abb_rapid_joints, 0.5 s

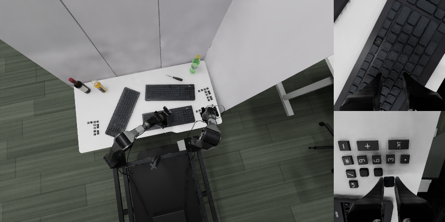R joints -32 91 -37 -3 43 55, 181 -431 41, -1 -1 -100, -100 -9 1, 16. L joints -62 124 -92 3 49 -1, 238 -105 53, 10 -17 -98, -87 -50 0, 32. Camera 49 -102 1230, 20 -4 -98, -19 -98 0
T_ROB_R: MoveAbsJ [-32.1,91.1,-37.2,-3.4,43.2,55.3], vmax, fine, tool0;
T_ROB_R: g_MoveTo 15.7;
T_ROB_L: MoveAbsJ [-62.0,123.7,-91.6,3.1,48.6,-0.7], vmax, fine, tool0;
T_ROB_L: g_MoveTo 32.5;

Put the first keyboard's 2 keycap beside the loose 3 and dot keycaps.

T_ROB_R: MoveAbsJ [-33.4,94.6,-36.9,-4.6,40.9,54.1], vmax, fine, tool0;
T_ROB_R: g_MoveTo 12.2;
T_ROB_L: MoveAbsJ [-62.1,123.6,-91.5,3.1,48.6,-0.7], vmax, fine, tool0;
T_ROB_L: g_MoveTo 31.2;
